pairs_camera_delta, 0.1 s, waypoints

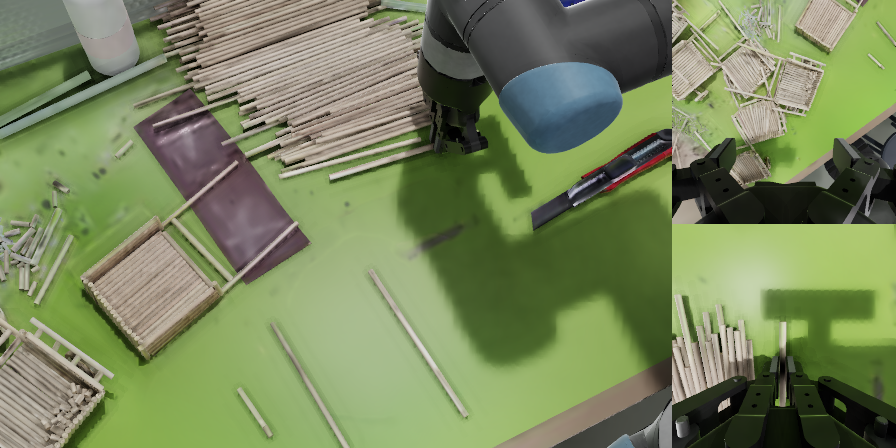R 113 -94 889, 0 42 91, 32 86 -40, 6. L -313 64 506, -2 44 90, 96 25 -11, 85. Camera 792, 0 -42 -91

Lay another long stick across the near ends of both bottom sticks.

R: position x=+0 y=-16 z=-31 rotation rx=+0.1 ry=+0.1 rz=+0.4 grip=-6 | L: position x=+0 y=+0 z=+0
